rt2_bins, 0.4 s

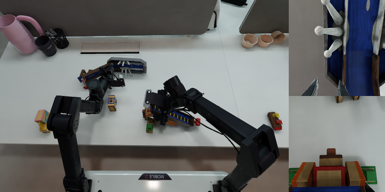R 318 0 116, 9 61 -78, 99 -14 0, 67. L 567 218 104, 96 -26 -7, -8 -1 -100, 24. Camera 2 7 865, 46 4 -89, 1 -100 -4

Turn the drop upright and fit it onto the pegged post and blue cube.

0 128 128 128 128 128 128 178 128 128 128 128 128 128 186
